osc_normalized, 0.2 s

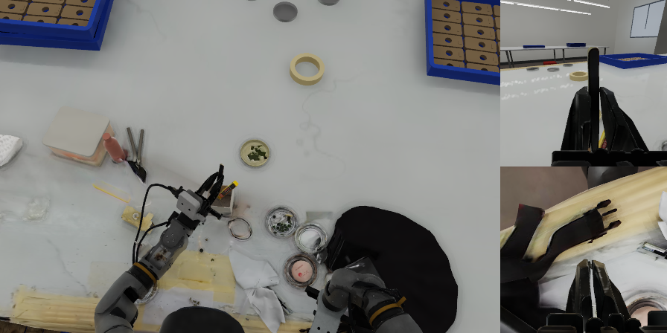R 135 -211 43, -27 8 -96, 33 94 -2, 3. L 406 55 145, 87 -46 17, -47 -88 0, 10. Camera 39 -40 1030, 42 2 -91, 11 -99 2

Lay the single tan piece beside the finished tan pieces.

[0.000, 0.000, 0.000, 0.000, 0.000, 0.000, 0.98, -0.006, 0.005, -0.030, 0.000, 0.000, 0.000, 0.90]
